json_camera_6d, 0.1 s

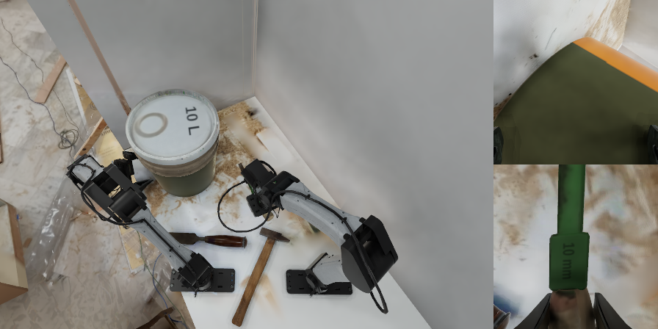R 45 128 944, -13 28 95, 90 -38 23, 27. L -359 12 1059, 69 -28 67, -5 -94 -34, 98. Camera 982, 0 -51 -86
{"right": {"position": [0.045, 0.128, 0.944], "rotation": [-0.425, -0.882, 0.204, 0.896, -0.377, 0.234], "gripper": 0.027}, "left": {"position": [-0.359, 0.012, 1.059], "rotation": [-0.726, -0.203, 0.658, -0.045, -0.939, -0.340], "gripper": 0.098}}

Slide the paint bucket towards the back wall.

{"right": {"position": [0.052, 0.198, 0.904], "rotation": [-0.717, -0.684, 0.136, 0.676, -0.634, 0.376], "gripper": 0.000}, "left": {"position": [-0.335, 0.002, 1.046], "rotation": [-0.676, -0.168, 0.717, -0.096, -0.945, -0.312], "gripper": 0.098}}
